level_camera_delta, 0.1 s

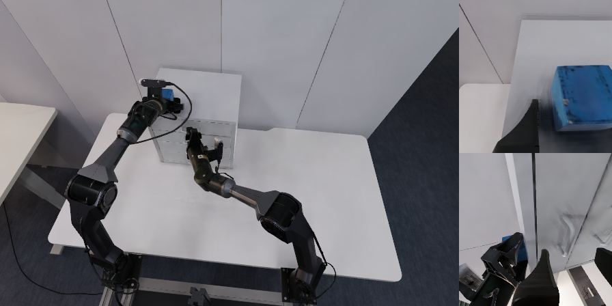R -125 734 560, -33 22 92, -4 97 -25, 59. L -221 677 676, 5 59 81, 100 -1 -6, 82. Camera 1034, 2 83 56, 100 -2 0

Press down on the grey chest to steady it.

R497502512499499500483 L497520501495499501501
